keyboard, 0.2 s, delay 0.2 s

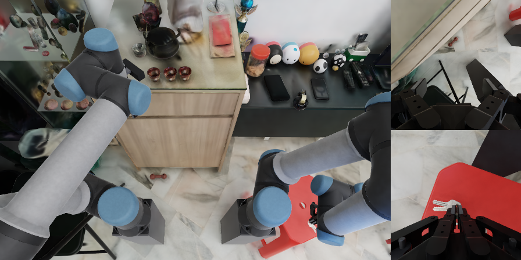R 541 1029 150, -20 97 -16, -65 -1 76, 3. L -236 662 476, -1 100 -3, 74 -1 -67, 85. Camera 1104, 2 86 51, 100 -2 0

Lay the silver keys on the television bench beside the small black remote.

R> d10 w1 q1 x3
